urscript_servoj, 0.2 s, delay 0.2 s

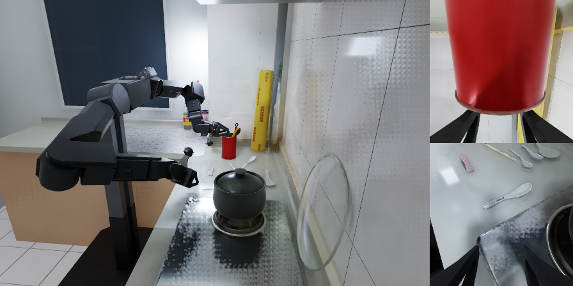R joints -14 72 42 -115 -56 23 24, 318 -228 117, 37 67 -65, 88 -48 0, 49. L joints 69 -56 -110 123 -43 -67 -70, 422 301 162, 97 17 -17, -18 98 0, 45. Camera 516 -1138 614, -11 93 -34, 99 11 0
servoj([-0.2511, 1.2605, 0.7263, -2.0073, -0.9702, 0.3935, 0.4165]) # right
rq_move(129) # right
servoj([1.2078, -0.9787, -1.9116, 2.1503, -0.7570, -1.1609, -1.2178]) # left
rq_move(141) # left

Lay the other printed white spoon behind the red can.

rq_move(127) # right
servoj([1.1189, -1.0075, -1.7679, 2.3528, -0.5183, -1.3313, -1.4388]) # left
rq_move(140) # left
